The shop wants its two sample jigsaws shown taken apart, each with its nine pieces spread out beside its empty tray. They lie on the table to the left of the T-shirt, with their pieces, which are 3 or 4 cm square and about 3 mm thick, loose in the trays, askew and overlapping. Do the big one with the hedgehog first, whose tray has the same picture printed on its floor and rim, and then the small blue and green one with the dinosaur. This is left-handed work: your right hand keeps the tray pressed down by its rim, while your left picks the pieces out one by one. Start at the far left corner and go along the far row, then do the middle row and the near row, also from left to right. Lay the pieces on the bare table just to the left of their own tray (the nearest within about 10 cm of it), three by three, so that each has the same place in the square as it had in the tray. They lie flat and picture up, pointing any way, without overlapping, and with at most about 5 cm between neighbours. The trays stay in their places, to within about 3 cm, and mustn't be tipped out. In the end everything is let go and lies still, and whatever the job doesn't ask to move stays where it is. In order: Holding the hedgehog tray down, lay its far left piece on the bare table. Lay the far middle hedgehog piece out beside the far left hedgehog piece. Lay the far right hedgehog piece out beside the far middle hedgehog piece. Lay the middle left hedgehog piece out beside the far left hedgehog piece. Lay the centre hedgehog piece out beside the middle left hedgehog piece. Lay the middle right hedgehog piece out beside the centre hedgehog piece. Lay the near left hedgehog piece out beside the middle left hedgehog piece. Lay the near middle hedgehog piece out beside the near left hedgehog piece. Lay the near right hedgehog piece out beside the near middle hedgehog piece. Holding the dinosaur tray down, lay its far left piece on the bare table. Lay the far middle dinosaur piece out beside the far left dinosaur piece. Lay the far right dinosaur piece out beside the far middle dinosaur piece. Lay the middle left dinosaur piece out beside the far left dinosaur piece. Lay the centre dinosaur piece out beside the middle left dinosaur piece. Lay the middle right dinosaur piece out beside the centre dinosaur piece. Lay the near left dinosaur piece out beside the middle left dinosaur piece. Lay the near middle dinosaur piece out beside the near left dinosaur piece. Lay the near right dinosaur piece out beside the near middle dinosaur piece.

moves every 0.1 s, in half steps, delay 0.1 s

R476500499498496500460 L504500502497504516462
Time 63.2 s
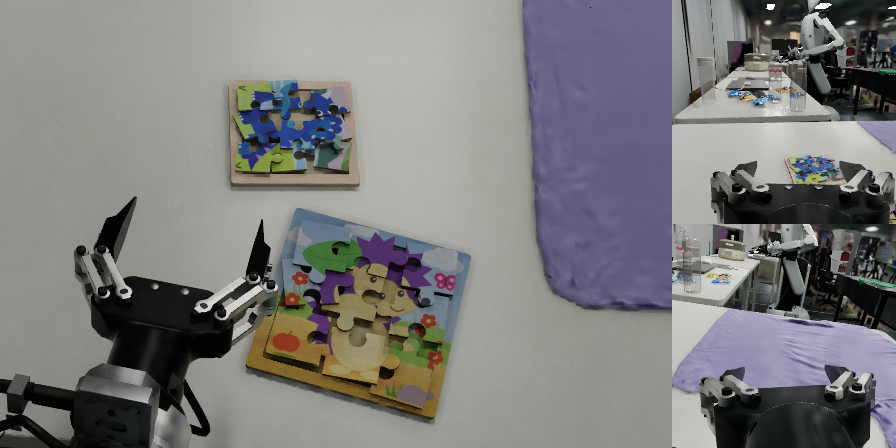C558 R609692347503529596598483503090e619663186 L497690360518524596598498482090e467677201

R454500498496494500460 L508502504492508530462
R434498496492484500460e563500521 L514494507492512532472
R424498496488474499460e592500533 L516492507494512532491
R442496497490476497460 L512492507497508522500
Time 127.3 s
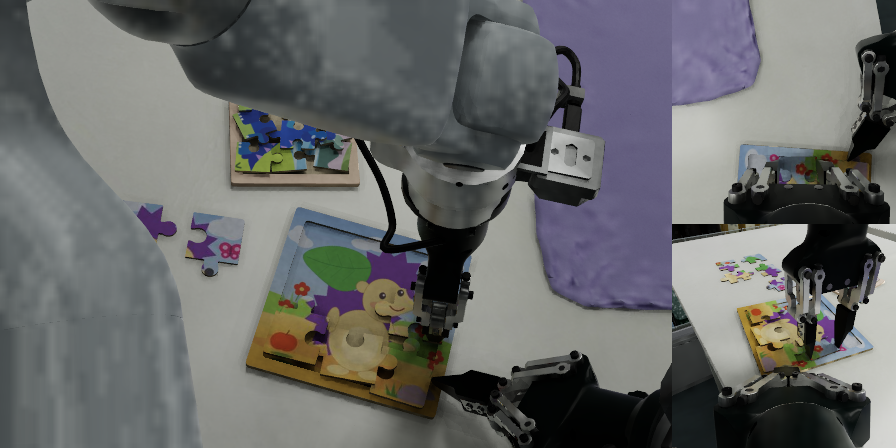C558 R542715342430558542552500585000e675649275 L543715355510599497480499402039e479578323

L496502498500500502494
L496502498500500502504
hold
L496500500
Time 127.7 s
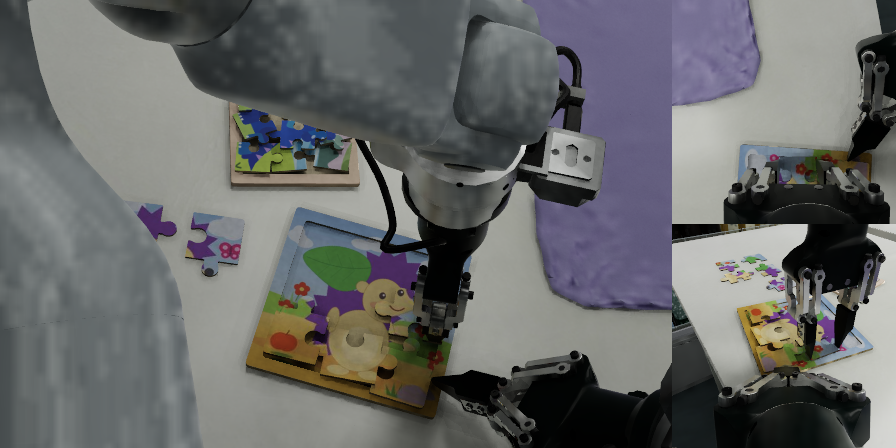C558 R542715342430558542552500585000e675649275 L543715355510599497480499402039e479577323

L496496500
L496490500
L498482500
L498474500
L500480502
L502488502
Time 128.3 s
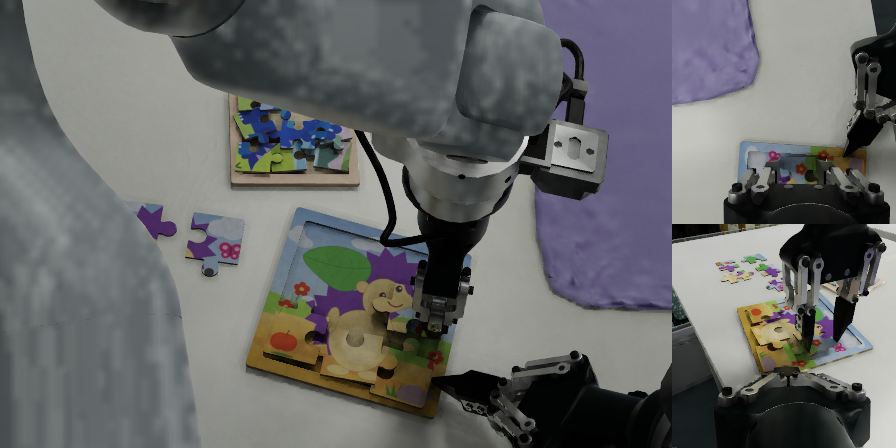C558 R542715342430558542552500585000e675649275 L542713355509600497480499402039e479576322

L502496500
L502496500
L502496500
L502496500
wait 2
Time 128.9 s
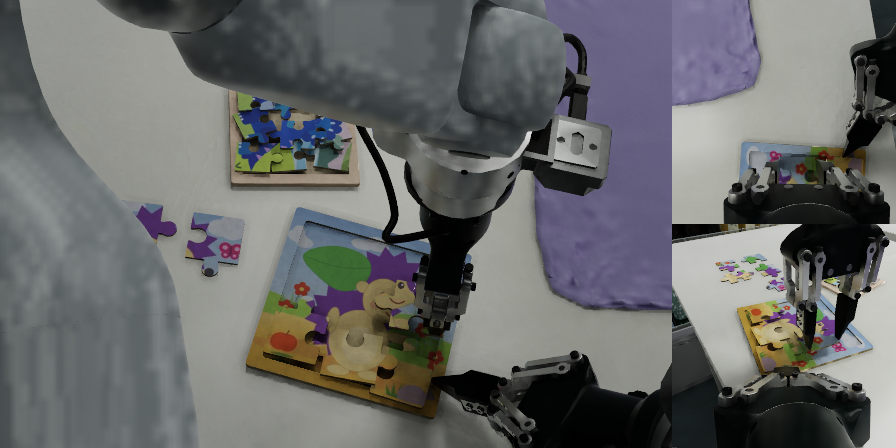C558 R542715342430558542552500585000e675649275 L542712355509600497480499402039e479575322

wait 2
L472494500
L446488501500498500500
L424492502
L424498498500496502500
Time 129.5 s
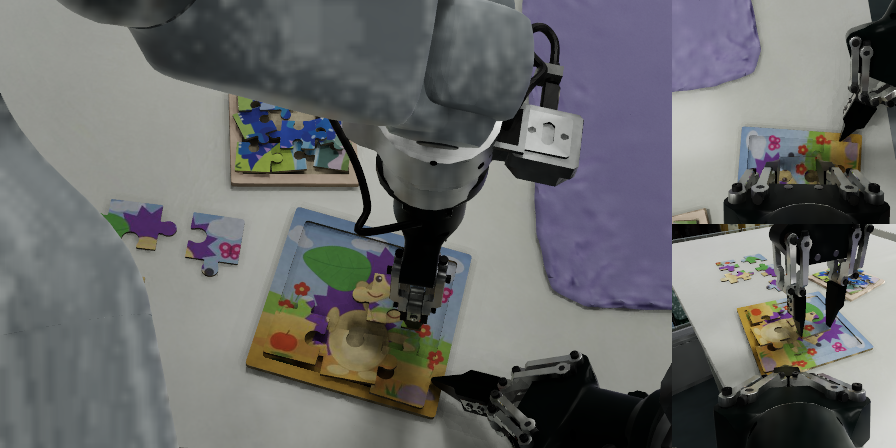C558 R542715342430558542552500585000e675649275 L536710355510599498481500402039e474573319

L428500496
L428502496500498504500
L424502498
L428504498500498502500
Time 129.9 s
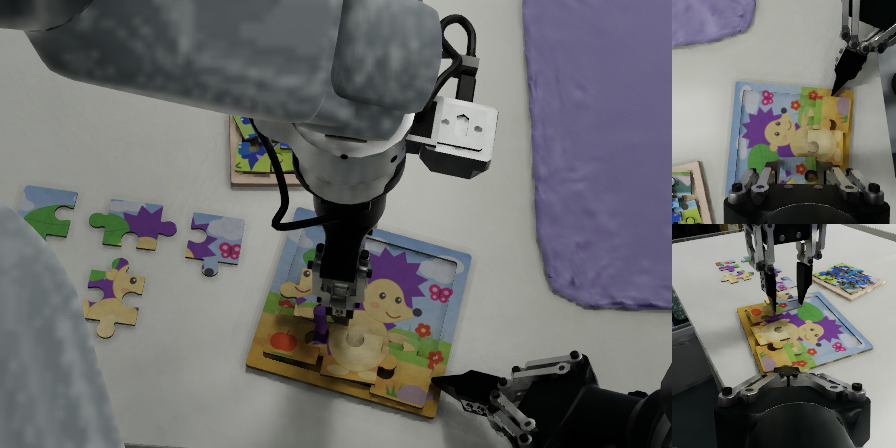C558 R542715342430558542552500585000e675649275 L522710355509600498482499402039e466570315

L430506498502496502500
L436510497
L444510497500498502500
L456508498
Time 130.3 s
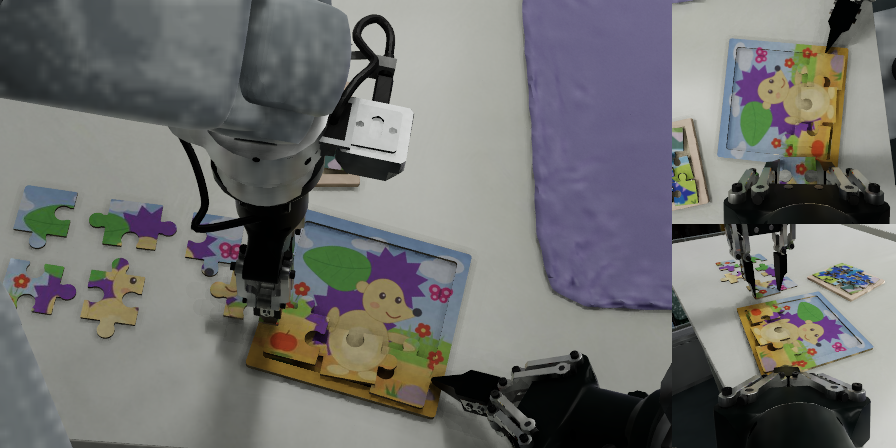C558 R542715342430558542552500585000e675649275 L509711355508600499484500401039e460569311

L466508498
L472510498
L476512499
L480510499
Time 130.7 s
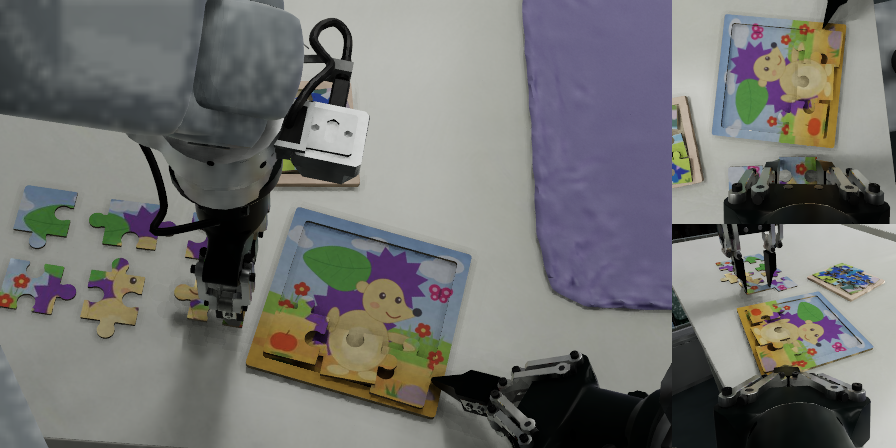C558 R542715342430558542552500585000e675649275 L503712355507600499484500401039e457570310

L482510499
L486514499
L488516499
L490518497
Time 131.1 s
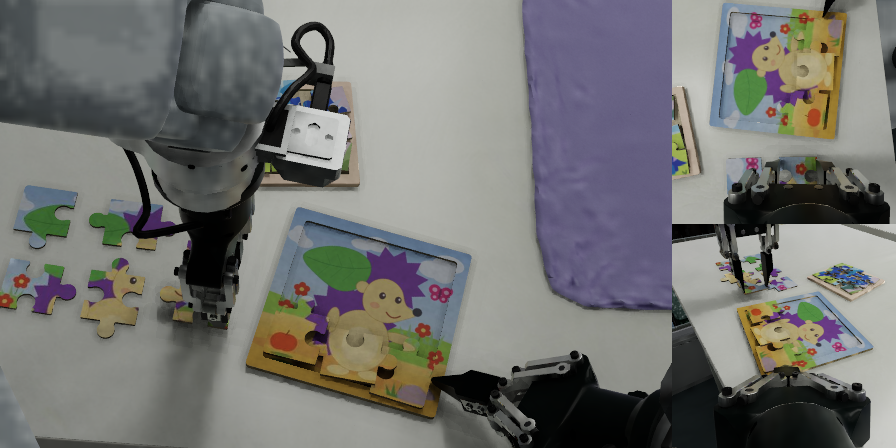C558 R542715342430558542552500585000e675649275 L501714355507600499484500401039e456570310

L492512500
L494508498500498502514
L496504500500498502508
L498504498498500500505
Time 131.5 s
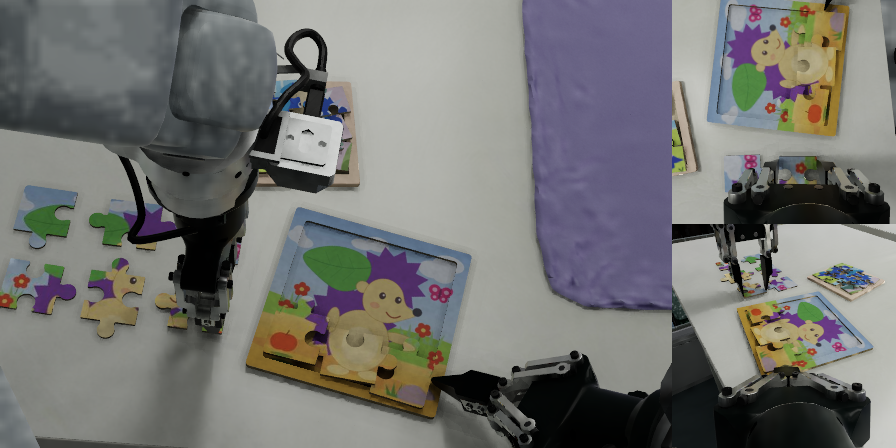C558 R542715342430558542552500585000e675649275 L500715355507600499485500401045e455571310

L498504498
L498504500
L498504498
hold
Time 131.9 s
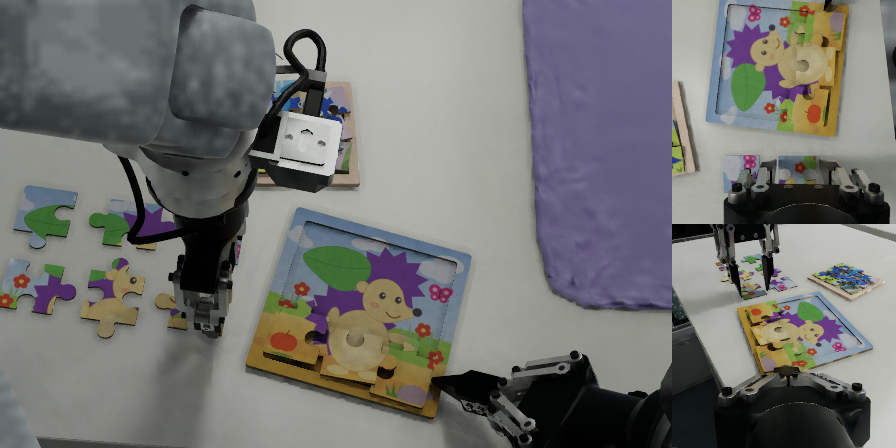C558 R542715342430558542552500585000e675649275 L500715355507600499485500401048e456571310

hold
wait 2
L502488500
L504476498
L522466495500504504500
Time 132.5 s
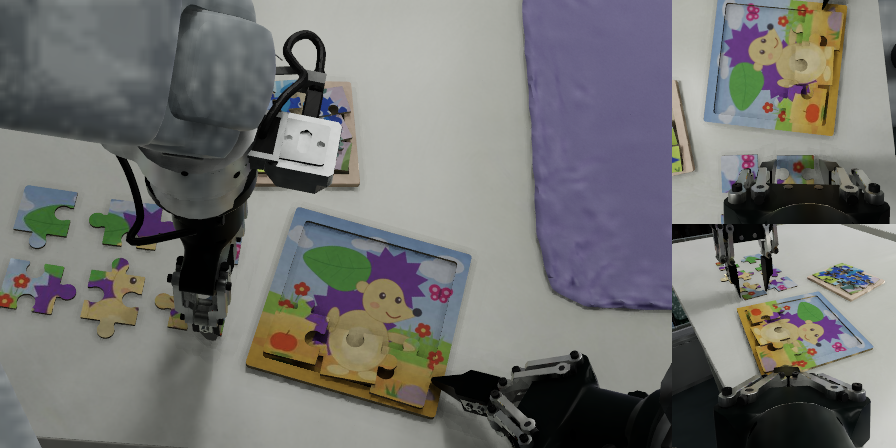C558 R542715342430558542552500585000e675649275 L500715354507600498485499401048e456571310

L541462490500508506500
L561474487498512504500
L559488487498510504500
L553498487498508504500
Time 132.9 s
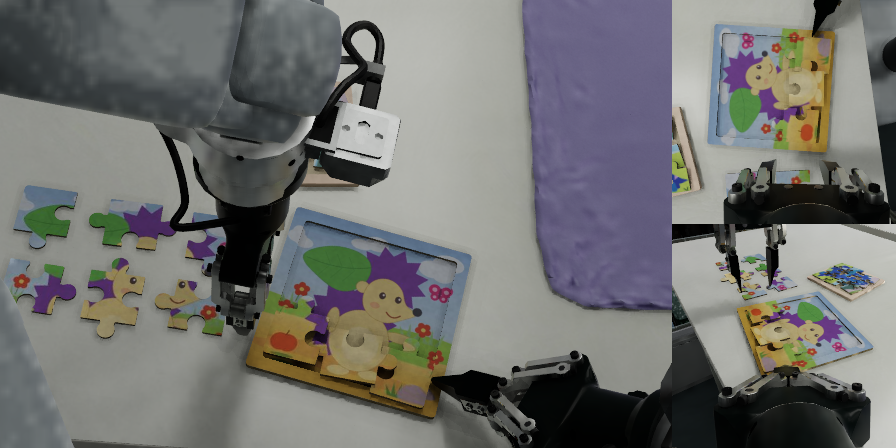C558 R542715342430558542552500585000e675649275 L507709353503600497480497402048e461567311

L543500488498508504500
L530500492498506502500
L524502495
L520506497500502502500
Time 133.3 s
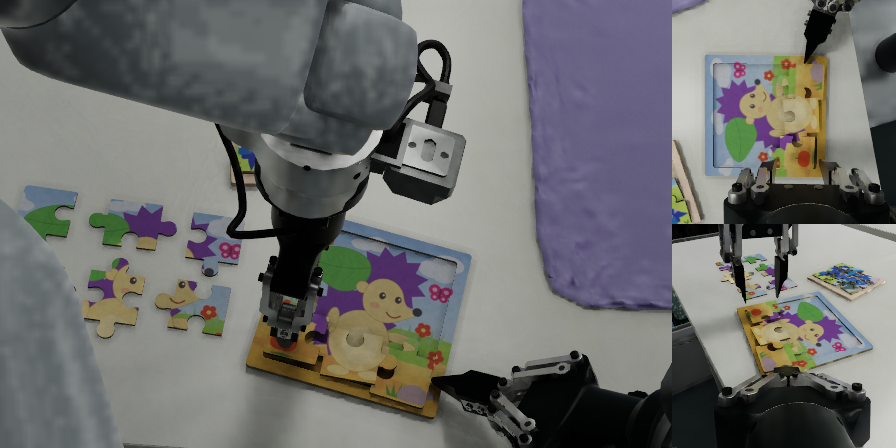C558 R542715342430558542552500585000e675649275 L514709351500600495476495403048e468567314

L520508495
L518506497498502500500
L516504497
L518504497500502500500
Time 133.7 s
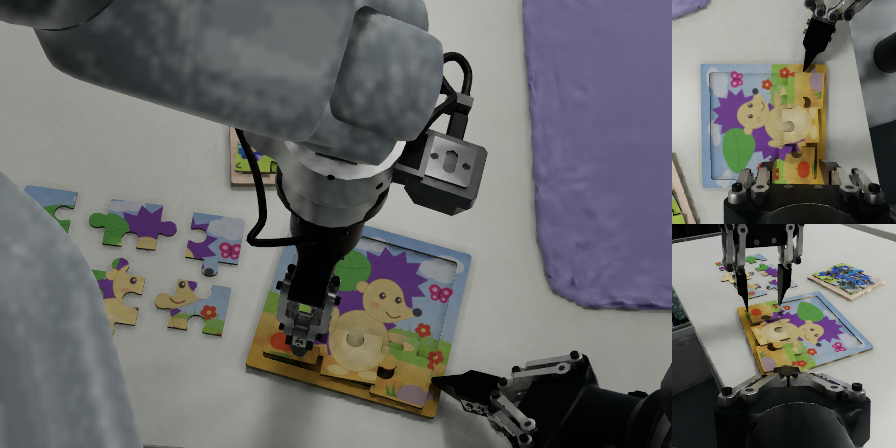C558 R542715342430558542552500585000e675649275 L517711350499600494475494403048e470568316

L518504497
L512502497
L506500498
hold
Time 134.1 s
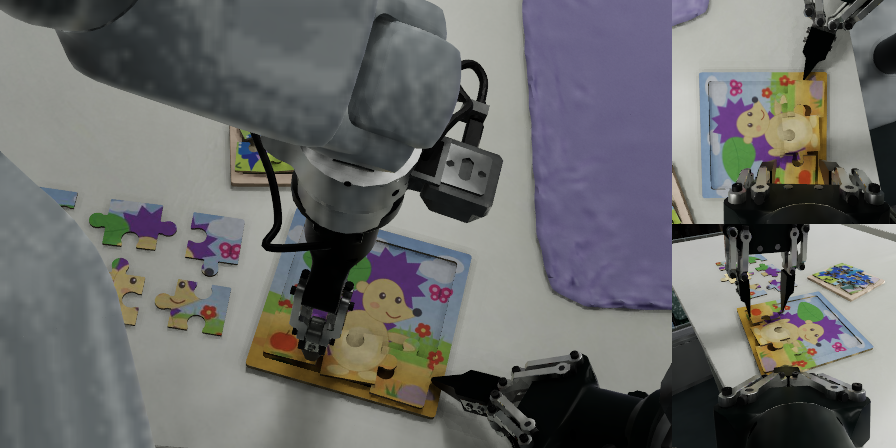C558 R542715342430558542552500585000e675649275 L519712350498600495474494404048e472569317

hold
hold
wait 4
L498506498498502500500
L496510498498504500500
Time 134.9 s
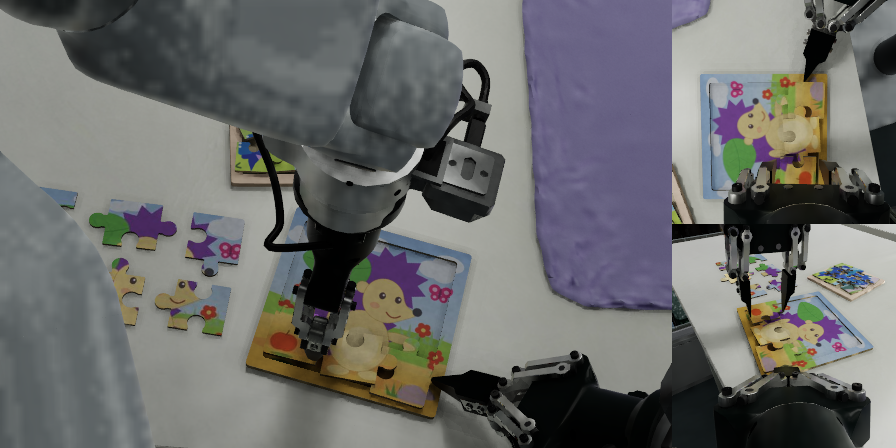C558 R542715342430558542552500585000e675649275 L519712349499600494474494404048e472569317

L494512500
L494512500
L496512502
L498512502
